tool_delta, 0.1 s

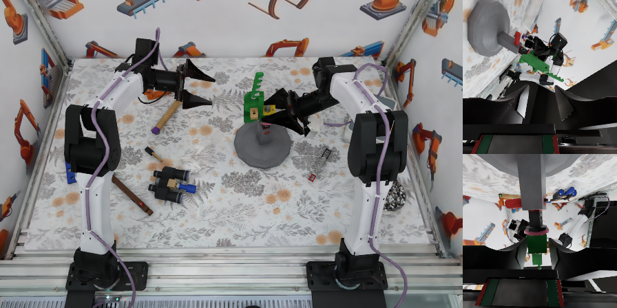R 102 781 580, -82 57 -6, 3 -6 -100, 48. L -56 737 621, 98 20 1, 16 -84 52, 59. Camera 948, 1 87 50, 100 -1 0

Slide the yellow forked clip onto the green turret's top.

R498500462501500499501 L500500500500500500501
